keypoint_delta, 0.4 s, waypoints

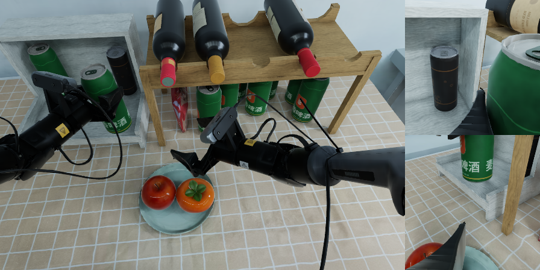R -40 447 343, -82 28 50, 53 2 85, 98. L -227 380 431, 41 15 90, 91 -6 -41, 64. Camera 595, -3 79 62, 100 3 0

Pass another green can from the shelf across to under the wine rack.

R482487492496498479486496495 L530470459515481480550473489
